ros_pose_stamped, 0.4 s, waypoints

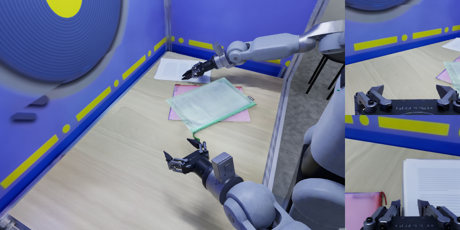R 643 -340 25, 77 33 -54, 39 -92 0, 28. L 413 135 136, 84 -42 -34, -44 -90 0, 88. Camera 213 483 685, 36 -60 -72, -86 -51 -1
right_pose: {position: {x: 0.6430, y: -0.3404, z: 0.0249}, orientation: {x: -0.861, y: -0.176, z: -0.468, w: 0.093}}
right_gripper: {position: 0.0278}
left_pose: {position: {x: 0.4130, y: 0.1347, z: 0.1361}, orientation: {x: 0.799, y: -0.185, z: 0.557, w: 0.132}}
left_gripper: {position: 0.0881}

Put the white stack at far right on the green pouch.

right_pose: {position: {x: 0.6436, y: -0.3421, z: 0.0078}, orientation: {x: -0.862, y: -0.172, z: -0.468, w: 0.091}}
right_gripper: {position: 0.0000}
left_pose: {position: {x: 0.4130, y: 0.1346, z: 0.1361}, orientation: {x: 0.799, y: -0.185, z: 0.557, w: 0.132}}
left_gripper: {position: 0.0884}
